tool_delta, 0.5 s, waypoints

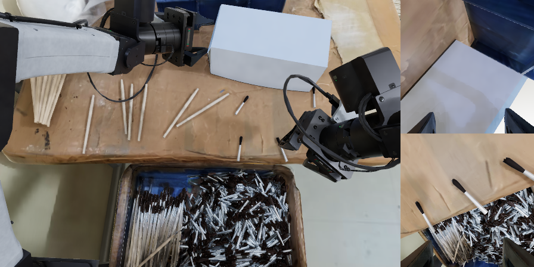R 165 487 170, -35 92 18, 77 39 -51, 59. L 1 481 435, 75 47 47, 14 -80 58, 58. Camera 553, -2 92 39, 100 2 0

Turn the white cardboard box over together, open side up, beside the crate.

R554498471512491529501 L500493518501502499501
